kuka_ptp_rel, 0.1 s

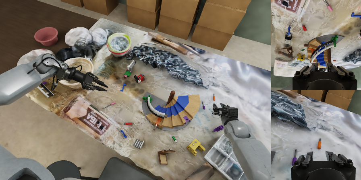R joints 20 41 -80 69 84 -13 4, 766 -299 54, 76 18 -62, 38 -90 21, 37. L joints 100 9 -58 -91 115 -2 -62, 471 294 246, 27 -78 -57, 94 33 0, 23. Camera 135 -39 949, 47 23 -85, 44 -90 0

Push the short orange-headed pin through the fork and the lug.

R: PTP_REL {A1 -0.44, A2 2.24, A3 1.51, A4 -4.00, A5 3.45, A6 -2.89, A7 -0.58}
R: GRIP(37.8)
L: PTP_REL {A1 0.14, A2 0.14, A3 0.06, A4 0.19, A5 -0.08, A6 0.05, A7 -0.05}
L: GRIP(24.1)
